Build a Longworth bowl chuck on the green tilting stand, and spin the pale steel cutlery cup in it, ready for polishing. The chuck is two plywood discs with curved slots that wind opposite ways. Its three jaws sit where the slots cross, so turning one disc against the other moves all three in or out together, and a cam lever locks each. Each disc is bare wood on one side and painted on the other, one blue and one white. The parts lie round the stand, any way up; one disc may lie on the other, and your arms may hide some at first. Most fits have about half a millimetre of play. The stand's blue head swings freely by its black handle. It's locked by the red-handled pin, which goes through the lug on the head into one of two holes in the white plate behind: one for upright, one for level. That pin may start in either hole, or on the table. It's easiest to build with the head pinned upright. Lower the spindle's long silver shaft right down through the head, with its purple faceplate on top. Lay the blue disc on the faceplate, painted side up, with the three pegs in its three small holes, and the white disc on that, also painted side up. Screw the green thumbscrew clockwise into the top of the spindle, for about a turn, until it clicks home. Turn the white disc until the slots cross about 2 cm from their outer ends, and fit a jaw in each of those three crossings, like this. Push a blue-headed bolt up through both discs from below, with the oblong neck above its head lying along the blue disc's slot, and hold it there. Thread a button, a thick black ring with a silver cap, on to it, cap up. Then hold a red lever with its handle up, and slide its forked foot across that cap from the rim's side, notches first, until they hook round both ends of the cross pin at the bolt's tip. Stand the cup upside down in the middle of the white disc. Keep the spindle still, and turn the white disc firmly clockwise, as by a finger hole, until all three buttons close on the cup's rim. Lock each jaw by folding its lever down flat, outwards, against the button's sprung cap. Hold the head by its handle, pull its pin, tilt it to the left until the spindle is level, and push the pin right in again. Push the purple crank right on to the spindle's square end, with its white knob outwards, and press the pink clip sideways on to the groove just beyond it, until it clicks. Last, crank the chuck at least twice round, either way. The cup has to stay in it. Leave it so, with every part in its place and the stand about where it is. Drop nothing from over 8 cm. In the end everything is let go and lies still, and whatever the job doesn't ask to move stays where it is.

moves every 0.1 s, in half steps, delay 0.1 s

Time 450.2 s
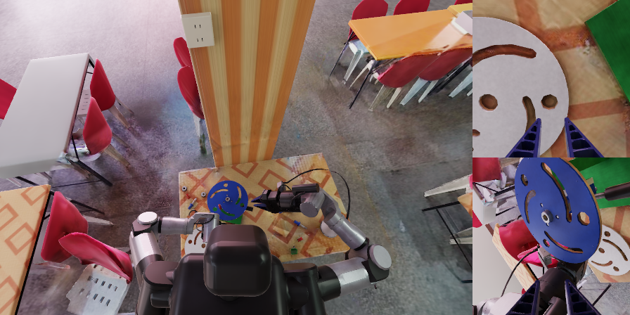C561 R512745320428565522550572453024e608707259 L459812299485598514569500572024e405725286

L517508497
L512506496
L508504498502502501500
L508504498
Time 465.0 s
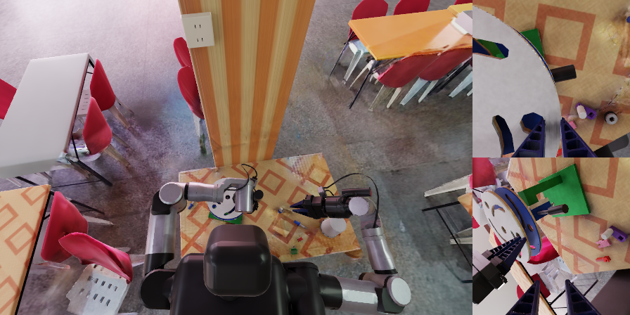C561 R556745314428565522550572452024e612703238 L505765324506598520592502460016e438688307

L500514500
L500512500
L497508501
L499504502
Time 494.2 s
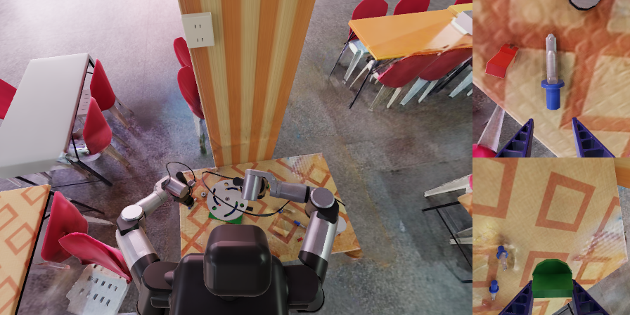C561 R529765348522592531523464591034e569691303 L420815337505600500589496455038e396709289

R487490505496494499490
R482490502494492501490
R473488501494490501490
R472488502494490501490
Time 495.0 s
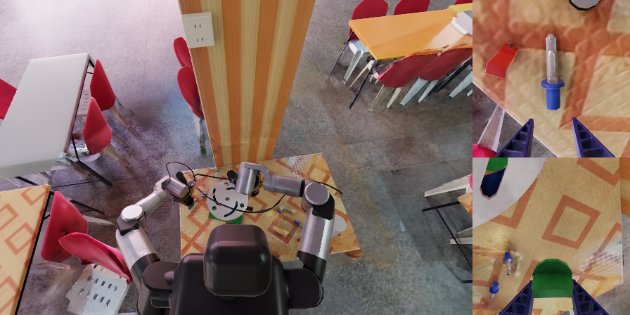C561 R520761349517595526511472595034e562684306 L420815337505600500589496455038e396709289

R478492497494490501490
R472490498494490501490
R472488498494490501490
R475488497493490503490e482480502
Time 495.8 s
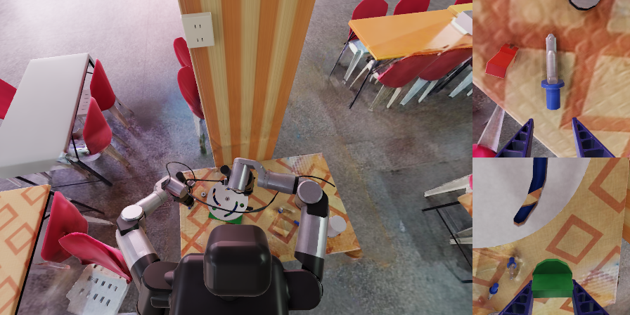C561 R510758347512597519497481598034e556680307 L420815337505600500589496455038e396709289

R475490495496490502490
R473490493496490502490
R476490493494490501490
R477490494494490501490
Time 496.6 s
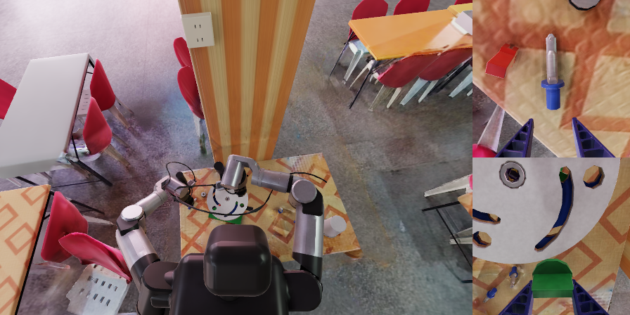C561 R499754343505599513481489597034e550678307 L420815337505600500589496455038e396709289

R481494492496492502490
R480496491496492502490
R475496487496488502490
R473494486495488504490
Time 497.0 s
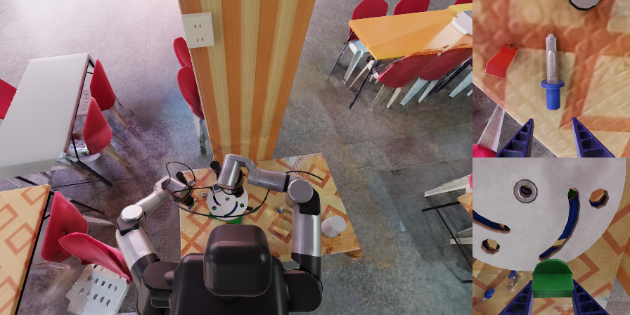C561 R494754341504599510473492596034e547678307 L420815337505600500589496455038e396709289

R475494487493488503490
R475494487494488501490
R484496491497494501490
R488498492498494503490
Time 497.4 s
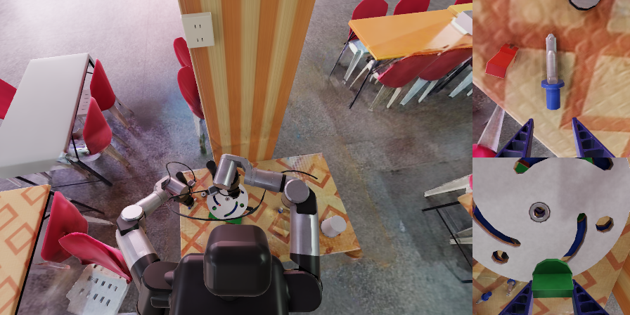C561 R490753338502600506466495594034e544678307 L420815337505600500589496455038e396709289

R485502490496492502490e494492498
R482504487496490502490e491492499
R486502493499492502490
R488502492497494501490
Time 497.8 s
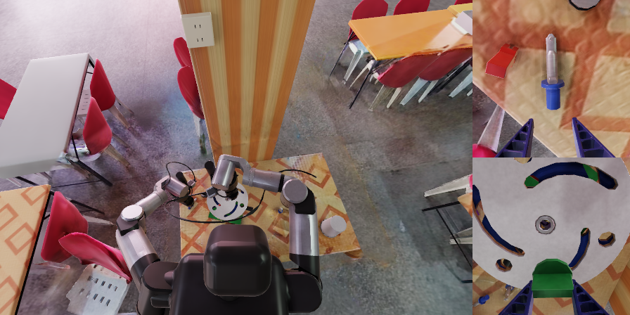C561 R487753336499600504461496592034e543677307 L420815337505600500589496455038e396709289

R487502491497494501490
R490506493499494502490
R493508495
R493508495497496501490
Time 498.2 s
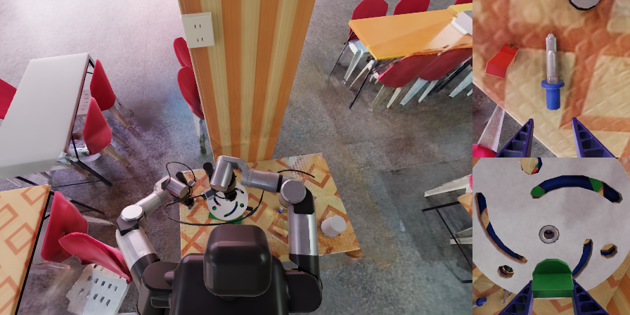C561 R485755335499600503458497590034e542678307 L420815337505600500589496455038e396709289

R495508497
R495508497
R497508498
R497508498500498500490
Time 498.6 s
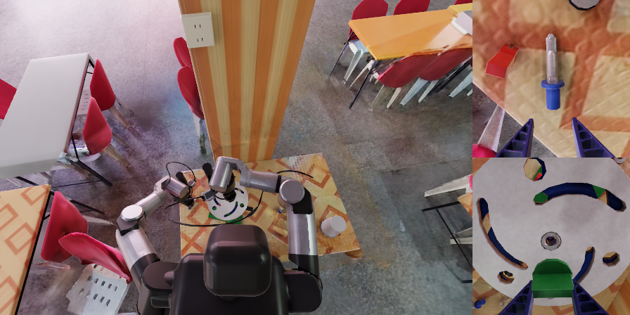C561 R483756334498600501456498590034e541678307 L420815337505600500589496455038e396709289

R498506499
R497506498500498500490
R497508498
R498508496500496500490
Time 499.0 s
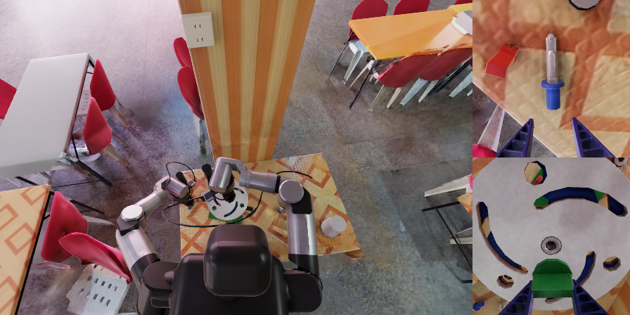C561 R483757333498600501455498589034e541679307 L420815337505600500589496455038e396709289

R498508496
R498506499497498501490
R497506498
R497506498500498500490
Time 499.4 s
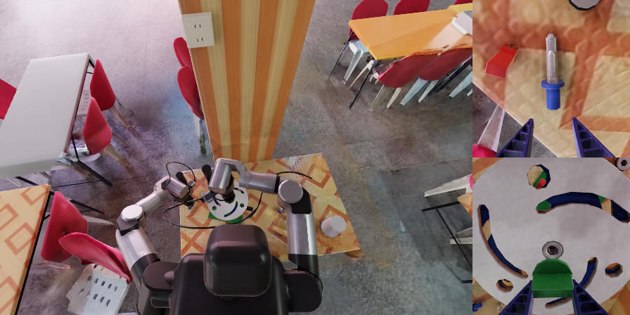C561 R482758333498600500453499588034e540680307 L420815337505600500589496455038e396709289

R497506498
R500504500
hold
hold
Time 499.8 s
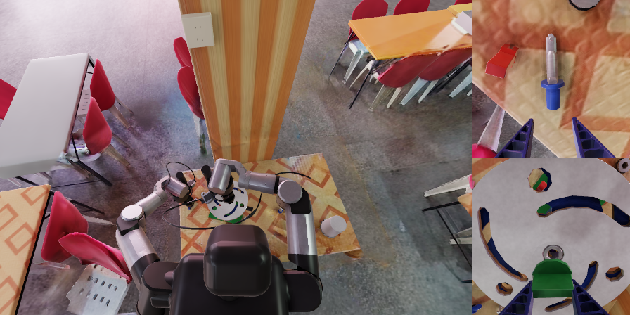C561 R482759333498600500453499588034e540680307 L420815337505600500589496455038e396709289

hold
R500506500
R500508500
R500508500
R499506502
R499506502
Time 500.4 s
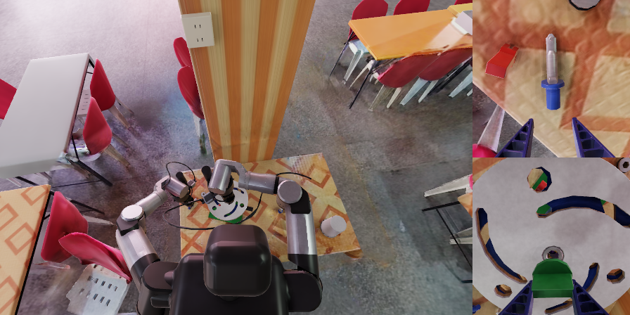C561 R482760333498600500453499588034e540681307 L420815337505600500589496455038e396709289

R499508502
R500508500
R500508500
R500506500
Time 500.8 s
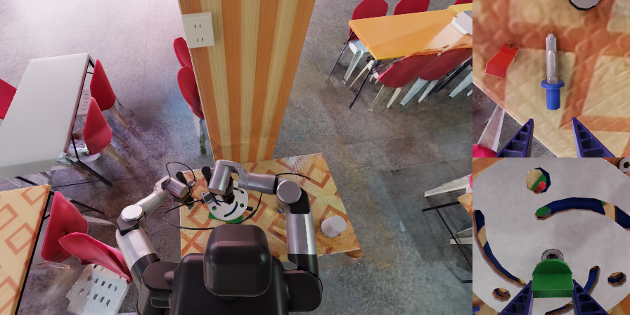C561 R482761333498600500453499588034e540682307 L420815337505600500589496455038e396709289

R500508500
R500508500
R500508500
R500506500
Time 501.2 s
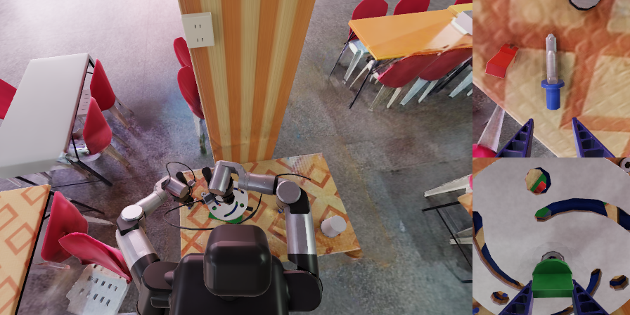C561 R482763333498600500452499588034e540682307 L420815337505600500589496455038e396709289

R500506500
R500508500
R500508500
R502508501
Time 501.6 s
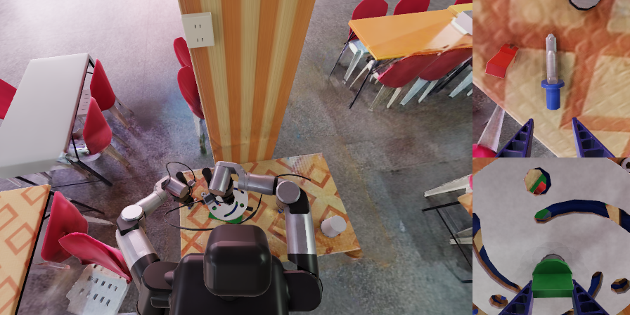C561 R481764333498600500452499588034e540683307 L420815337505600500589496455038e396709289

R502508501
R500508500
R499506502
R500506500
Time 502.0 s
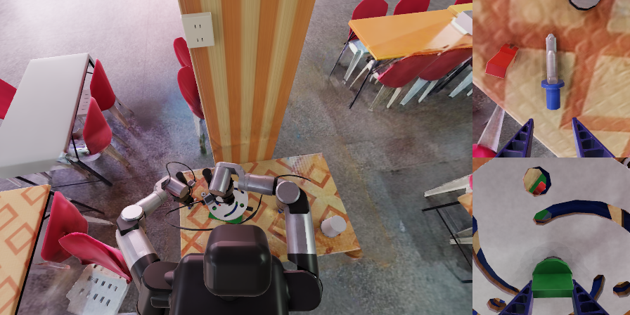C561 R481765333498600500453499588034e539684307 L420815337505600500589496455038e396709289

R500508500
R500508500
R500508500
R500500500
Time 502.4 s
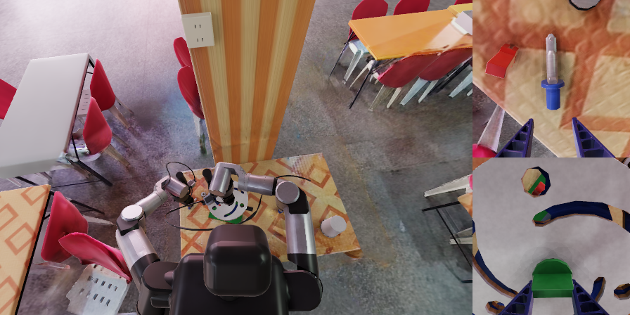C561 R481766333498600500452499588034e539684307 L420815337505600500589496455038e396709289

hold
R500500500
R501498498
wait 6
R500498500499542502490
R500498500499586502490
R499500502497596501490
R497500501497594501490
R499500502497596501490
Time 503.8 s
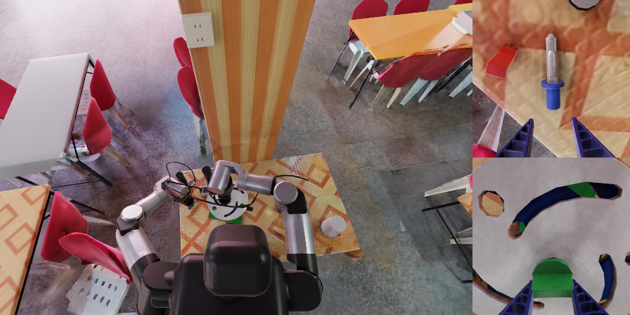C561 R482766333497600501521500598033e538685307 L420815337505600500589496455038e396709289

R499500502499596502490e498520499
R499500502499594502490e503524499
R498502499496594502490
R497504501496596502490
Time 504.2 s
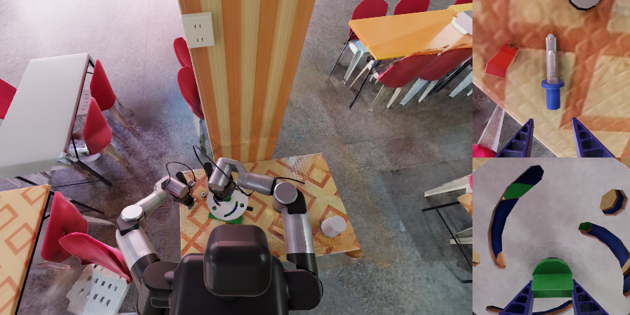C561 R482766333497600501581501558033e538687307 L420815337505600500589496455038e396709289

R498504499499596502490
R498502499499596502490
R500502500496594502490
R500504500496594502490
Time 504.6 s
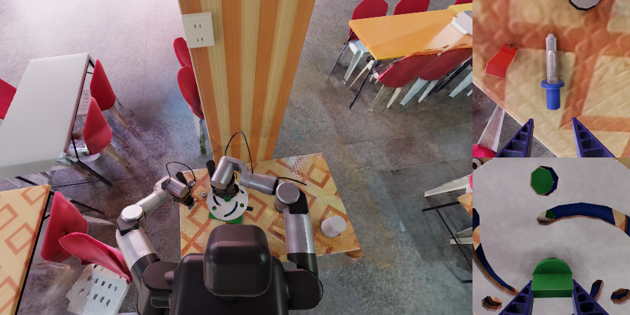C561 R482766333498600502599502487033e540688307 L420815337505600500589496455038e396709289

R500504500499596502490e519522501
R498502499499594502490e520524499
R499502497498594503490
R500502500497594501490
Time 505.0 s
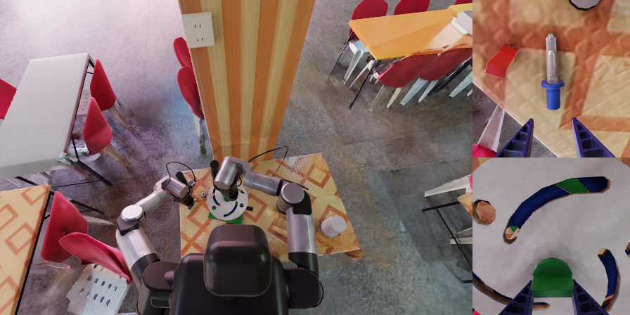C561 R482766333498600502564503423033e544691307 L420815337505600500589496455038e396709289

R498502499497594501490
R498500499499596502490
R500504500499594502490
R497506501499594502490e509526497
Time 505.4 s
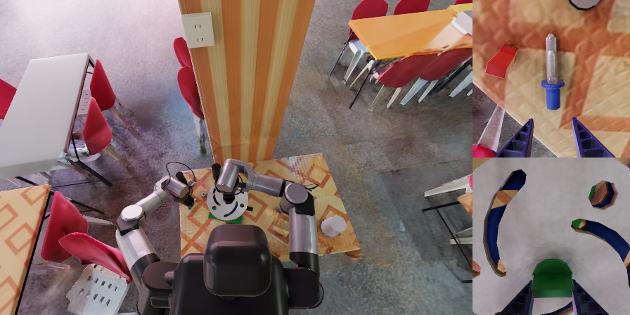C561 R482766333499600501494501400033e547692307 L420815337505600500589496455038e396709289

R497506501499594502490e505528496
R498504499498594503490
R501502498499594502490
R501502498497594501490
